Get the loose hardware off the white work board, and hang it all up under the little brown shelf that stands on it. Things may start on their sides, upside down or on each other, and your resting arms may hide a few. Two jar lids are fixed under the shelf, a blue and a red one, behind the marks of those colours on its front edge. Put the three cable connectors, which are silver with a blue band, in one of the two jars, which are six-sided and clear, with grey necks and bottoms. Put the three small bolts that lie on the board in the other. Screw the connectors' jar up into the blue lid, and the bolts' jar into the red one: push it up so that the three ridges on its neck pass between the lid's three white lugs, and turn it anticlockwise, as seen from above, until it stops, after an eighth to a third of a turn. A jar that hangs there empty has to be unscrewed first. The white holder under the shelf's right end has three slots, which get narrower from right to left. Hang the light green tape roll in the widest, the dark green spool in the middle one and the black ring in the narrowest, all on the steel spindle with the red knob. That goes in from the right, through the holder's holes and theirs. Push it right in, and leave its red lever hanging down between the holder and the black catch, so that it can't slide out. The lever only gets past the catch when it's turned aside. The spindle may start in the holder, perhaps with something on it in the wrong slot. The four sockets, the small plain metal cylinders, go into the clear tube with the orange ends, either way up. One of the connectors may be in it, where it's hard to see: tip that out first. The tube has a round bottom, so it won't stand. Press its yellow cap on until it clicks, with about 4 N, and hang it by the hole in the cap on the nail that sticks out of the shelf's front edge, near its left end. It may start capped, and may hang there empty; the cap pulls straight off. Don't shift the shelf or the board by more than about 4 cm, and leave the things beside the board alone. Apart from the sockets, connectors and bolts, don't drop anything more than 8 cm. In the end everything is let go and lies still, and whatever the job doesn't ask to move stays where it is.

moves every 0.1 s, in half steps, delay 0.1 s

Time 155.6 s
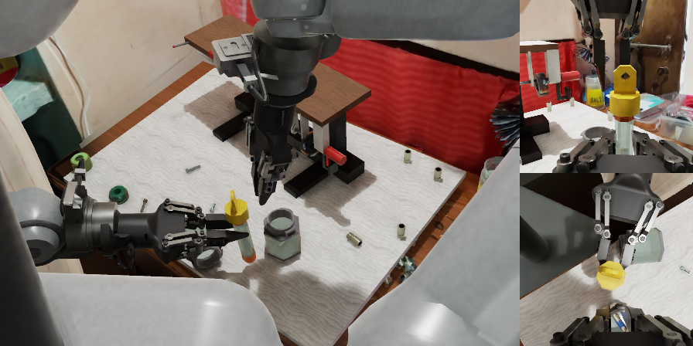C544 R482643383471596497471495596019e566542326 L478654380598519508508499400020e332592350

R482480487489522528500
R482480487489522528500
R481480485489522528500e537526465
R491488493495514517500e520512476
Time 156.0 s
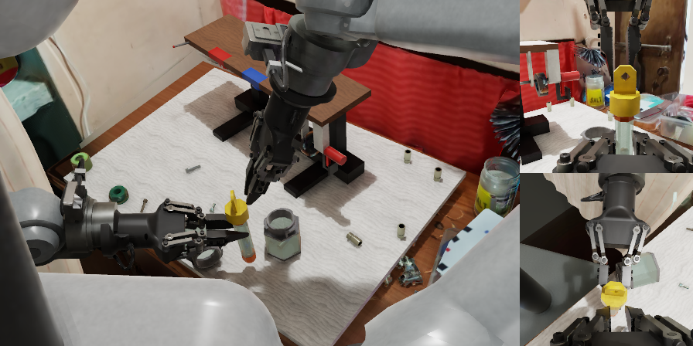C544 R478638380452587495487499599019e574548321 L478654380598519508508499400020e332592350

R502498500499504504500
hold
hold
hold
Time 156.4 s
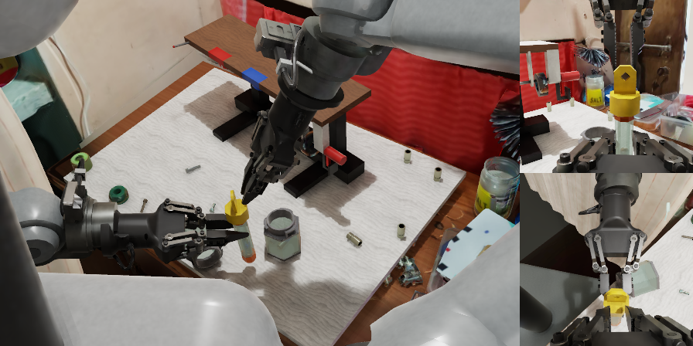C544 R478638380450586495489499599019e575549319 L478654380598519508508499400020e332592350

R494510501500500500527
R489520498500500498527
R487526496500500498519
R485526495500500498505
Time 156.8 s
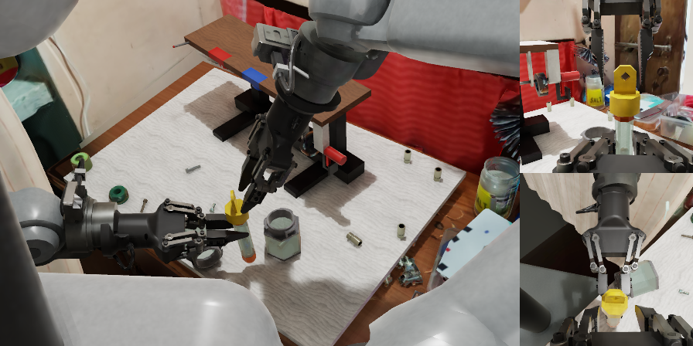C544 R477641380450587495489499599045e575549320 L478654380598519508508499400020e332592350

R485526495
R485526495e482486515
R491516495e485484509
R500506498
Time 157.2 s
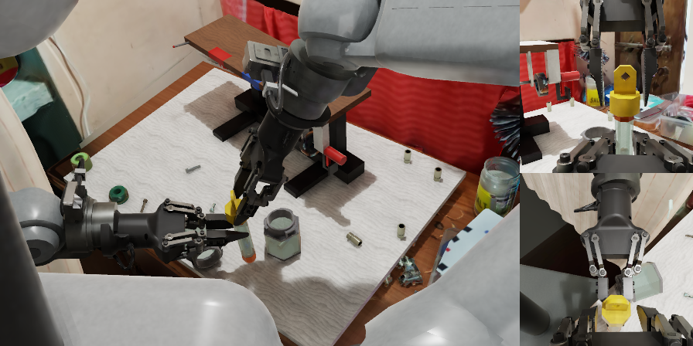C544 R474645380450587495489499599046e573548322 L478654380598519508508499400020e332592350

R500500500500500498473
R500500500500500498473
R500500502500502500482
R500500500500502500490
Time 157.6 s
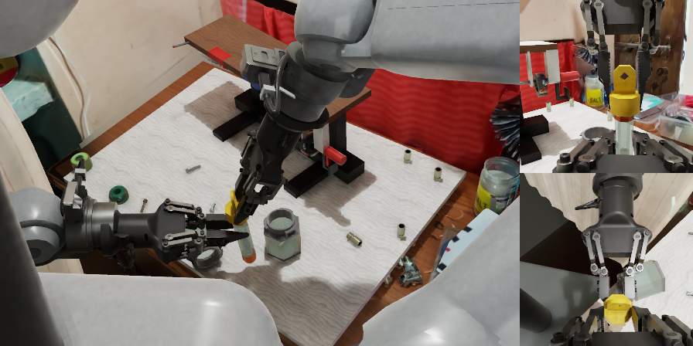C544 R474645379451587495489500599031e572547323 L479654380598519508508499400020e332592350

R500500502500500500490
R500500500502500500490
R498470500
R498440500
R496450503 L498506500
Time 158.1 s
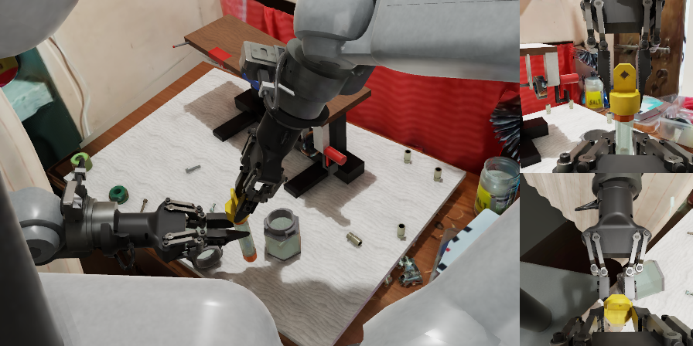C544 R474640379452587495489500599031e572546322 L479653379598519508508499400020e332592350

R497478505 L498504500
hold
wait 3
R496500503500502500490e499500504
R488506512501506504490e497504509
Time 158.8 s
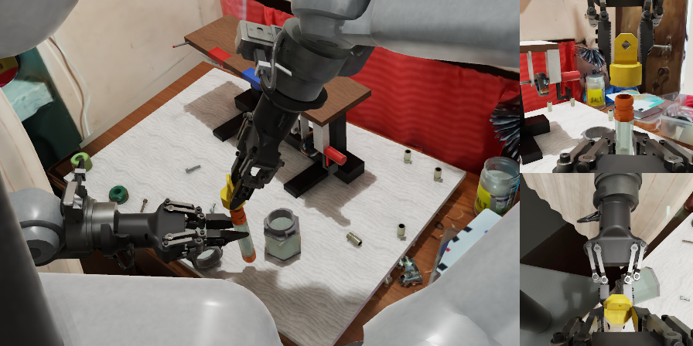C544 R474638379451587496490499599031e572545320 L478654380598519508509499400020e332592350

R476516524501512508490e496508515
R469526534500520510490e496514523
R466536540500526510490e497518527
R469546546500528510490e495522529
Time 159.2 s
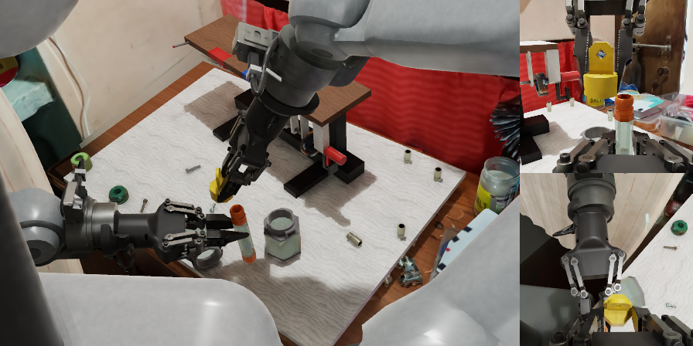C544 R468641387445583505505497600031e571547324 L479654380598519508508499400020e332592350

R474552547499532508490e495526531
R486560547497536507490e495528531
R495566541496536503490e495530531
R509572539496538499490e495530531
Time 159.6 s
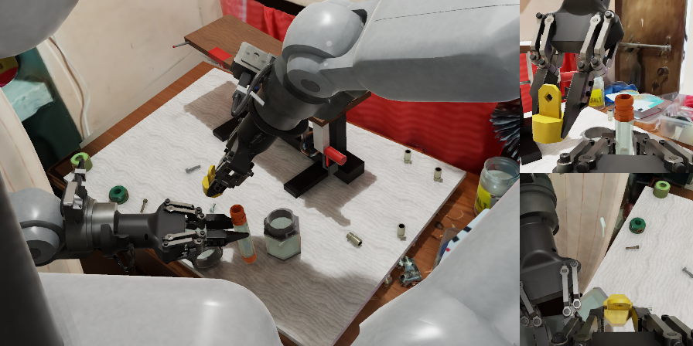C544 R464650397444581518527497596031e571551329 L479654380598519508508499400020e332592350

R515574528493536497490e495530529
R521574519493532495490e495530527
R526570512495528493490e496528523
R525560504495522493490e495524519
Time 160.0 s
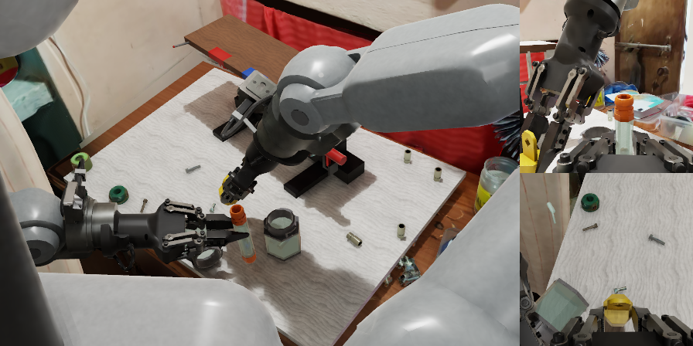C544 R469665405453583531553499585031e570557334 L479654380598519508508499400020e332592350

R520546499495516493490e496518515
R514530498495508495490e498512511
R504512497e499506504
hold
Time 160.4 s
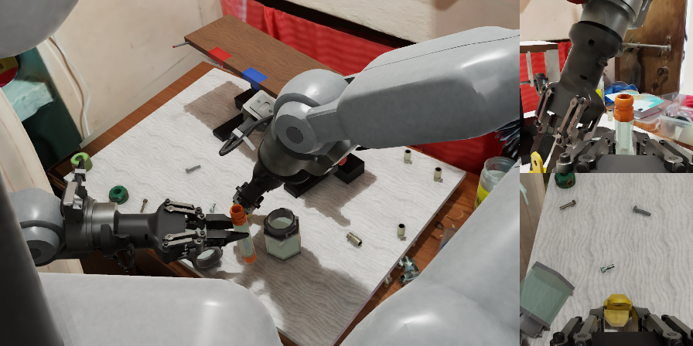C544 R472671405458585531559499581031e569560337 L479654380598519508508499400020e332592350

hold
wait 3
R500510500
R500516500
R500518500
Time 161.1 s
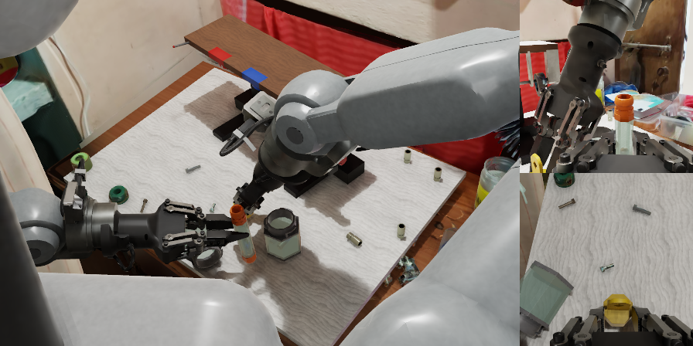C544 R472672405458585531559500581031e569560337 L479654380598519508508499400020e332592350

R502516500e479476510
R502516500e475470510
R506516501
R504512501
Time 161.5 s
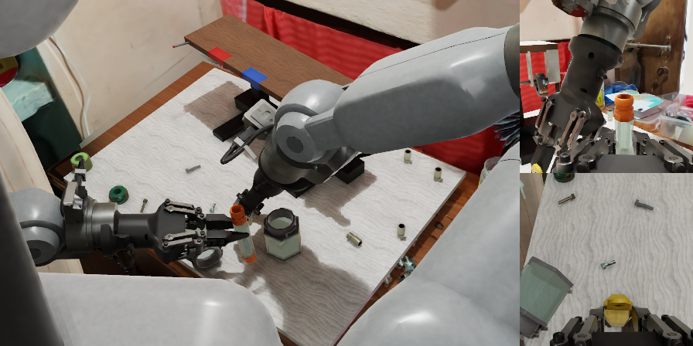C544 R472675405458585531559499581031e566558339 L479654380598519508508499400020e332592350

R502512500
R502508500e490490504
R504504499e490488502
R504502499
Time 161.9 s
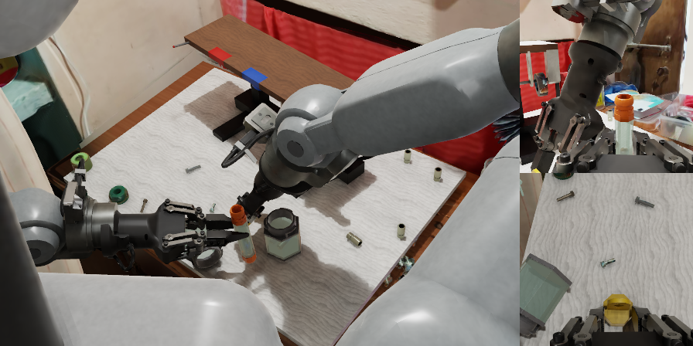C544 R472676405458585531559499581031e565557340 L479654380598519508508499400020e332592350

hold
hold
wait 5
R502502500500502500514
R502502500500502500514
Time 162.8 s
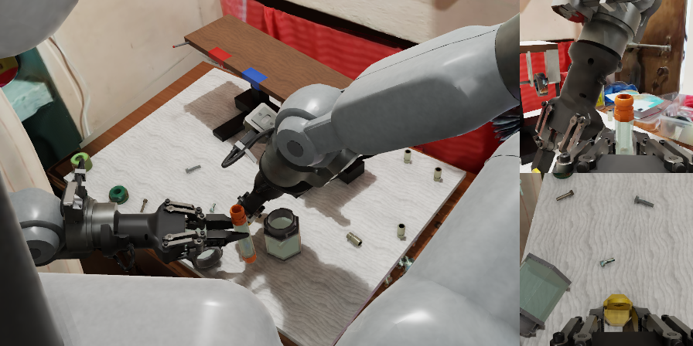C544 R472676405459585532560499580032e565557340 L479654380598519508508499400020e332592350

R500500498500500500511
hold
R516460485e510464466
R534420472e525442431
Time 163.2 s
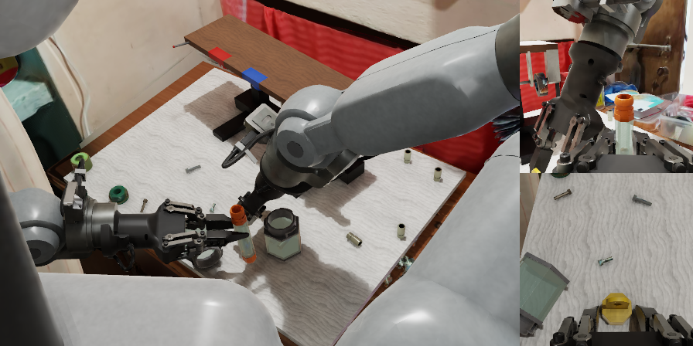C544 R473675403459586530560500580043e565555338 L479654380598519508508499400020e332592350

R527432489
R509470503
hold
hold
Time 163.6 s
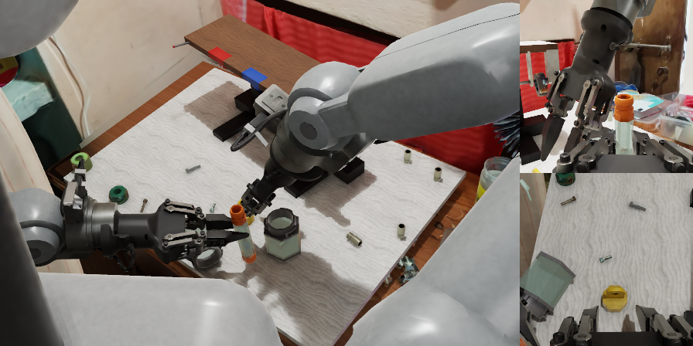C544 R477667402459586532560499580043e568549331 L479654380598519508508499400020e332592350

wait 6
R511484502e506494487
R533456500497500496500e516482463
R541448503e517480456
R524464512e509488472
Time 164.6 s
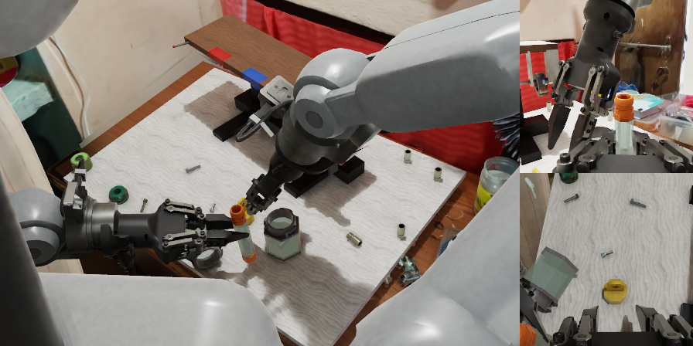C544 R481661401460587530559500581043e569548328 L479654380598519508508499400020e332592350

R511490506
R506502501
R504502501
R504502501
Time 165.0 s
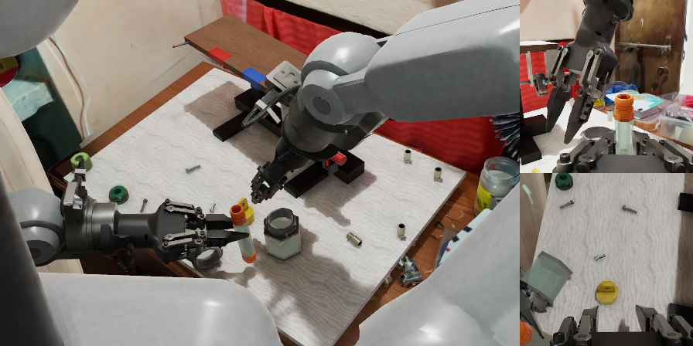C544 R482659401460586531560499580043e571545322 L479654380598519508508499400020e332592350

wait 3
R526488496e506490479
R575462479499500496500e522472427
R607442463e535470386
R588448469e531482397
R540472485e515494449
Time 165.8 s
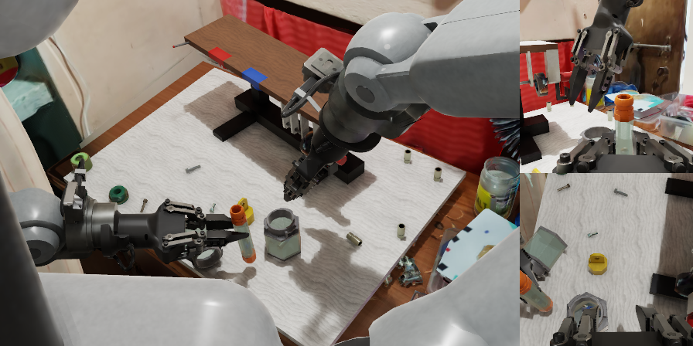C544 R498651395461587530559499581043e574542311 L479654380598519508508499400020e332592350

R508490497
R498498498
hold
hold
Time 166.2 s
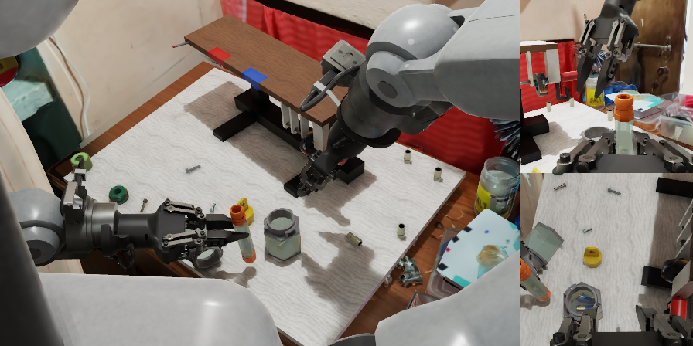C544 R499650395461587530560498580043e575541306 L479654380598519508508499400020e332592350

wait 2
R538524497493500493500e493492505
R634570491484500478500e483480509
R723602476476502466500e475472510
R707582466476504470500e477476508
R606534482489504484500e487486504
